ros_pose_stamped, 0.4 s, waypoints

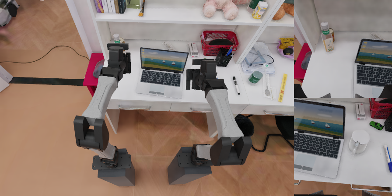R 336 -225 219, 71 -1 -70, -1 -100 1, 73. L 436 151 262, 84 -7 -53, -8 -100 1, 46. Camera -170 47 959, 51 -2 -86, -3 -100 0
right_pose: {position: {x: 0.3358, y: -0.2245, z: 0.2192}, orientation: {x: 0.922, y: -0.002, z: 0.388, w: 0.006}}
right_gripper: {position: 0.0727}
left_pose: {position: {x: 0.4362, y: 0.1511, z: 0.2620}, orientation: {x: 0.874, y: -0.032, z: 0.484, w: 0.025}}
left_gripper: {position: 0.0458}

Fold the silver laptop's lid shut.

left_pose: {position: {x: 0.5687, y: 0.0541, z: 0.2524}, orientation: {x: 0.828, y: -0.067, z: 0.555, w: 0.041}}
